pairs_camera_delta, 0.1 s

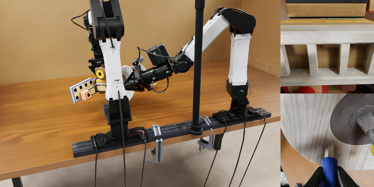R -60 -28 1006, -88 35 32, 45 40 79, 17. L -151 -71 1082, 17 94 30, 86 1 -52, 63. Camera 517, -1 -92 -40

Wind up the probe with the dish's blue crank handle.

R: position x=+9 y=+18 z=+6 rotation rx=-0.6 ry=+0.9 rz=-2.5 grip=-17 | L: position x=+4 y=+2 z=-2 rotation rx=-0.4 ry=+0.7 rz=-0.6 grip=-40
